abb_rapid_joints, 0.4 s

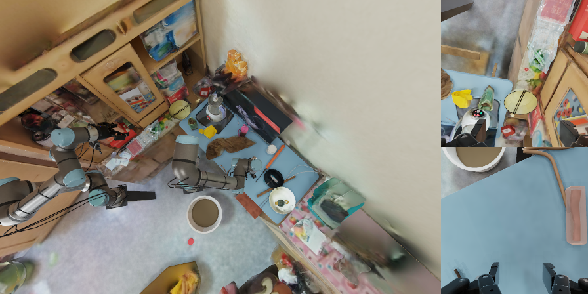R joints -17 -84 124 -132 -88 -25, 5 -778 86, 2 -3 -100, 99 15 2, 55. L joints 22 -113 98 -106 -78 -19, 336 -24 499, 38 -39 -84, 71 70 0, 87. Camera -124 -517 1425, 26 -5 -96, -19 -98 0
T_ROB_R: MoveAbsJ [-16.8,-83.7,124.2,-131.8,-88.4,-25.1], vmax, fine, tool0;
T_ROB_R: g_MoveTo 55.0;
T_ROB_L: MoveAbsJ [22.1,-113.2,98.5,-106.1,-78.2,-19.3], vmax, fine, tool0;
T_ROB_L: g_MoveTo 87.1;

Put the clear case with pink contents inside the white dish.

T_ROB_R: MoveAbsJ [-6.9,-89.1,131.9,-134.5,-89.0,-20.4], vmax, fine, tool0;
T_ROB_R: g_MoveTo 54.8;
T_ROB_L: g_MoveTo 87.6;
